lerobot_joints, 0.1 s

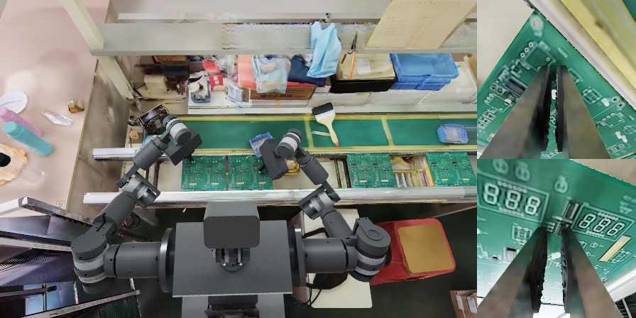R joints 143 -97 50 73 49 -107 -54, 383 -143 123, -11 31 -94, -95 -30 1, 9. L joints -135 -97 137 -72 -37 107 -95, 443 188 127, -9 -9 -99, 68 -73 0, 3. Camera -28 -3 1302, 37 -3 -93, -2 -100 2
{"right_j1.pos": 143.4, "right_j2.pos": -96.8, "right_j3.pos": 49.6, "right_j4.pos": 73.0, "right_j5.pos": 49.4, "right_j6.pos": -107.2, "right_j7.pos": -53.6, "right_grip.pos": 11, "left_j1.pos": -135.2, "left_j2.pos": -96.5, "left_j3.pos": 137.1, "left_j4.pos": -72.1, "left_j5.pos": -37.3, "left_j6.pos": 106.8, "left_j7.pos": -95.2, "left_grip.pos": 3}

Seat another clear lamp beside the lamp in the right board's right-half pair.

{"right_j1.pos": 143.4, "right_j2.pos": -96.8, "right_j3.pos": 49.6, "right_j4.pos": 73.0, "right_j5.pos": 49.4, "right_j6.pos": -107.2, "right_j7.pos": -53.6, "right_grip.pos": 8, "left_j1.pos": -135.1, "left_j2.pos": -96.3, "left_j3.pos": 137.0, "left_j4.pos": -71.7, "left_j5.pos": -37.2, "left_j6.pos": 106.4, "left_j7.pos": -94.9, "left_grip.pos": 0}
